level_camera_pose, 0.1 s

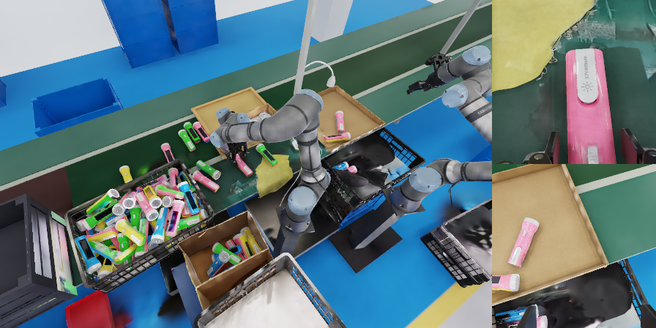R 841 771 1008, -8 88 47, 98 -2 19, 87. L -34 1145 850, 29 88 -38, -80 0 -60, 56. Camera 1186, 0 81 59, 100 0 0
R710693502492588547598498519087 L491786463529588462420500440056

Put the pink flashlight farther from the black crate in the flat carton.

L492789461529588462420500440056
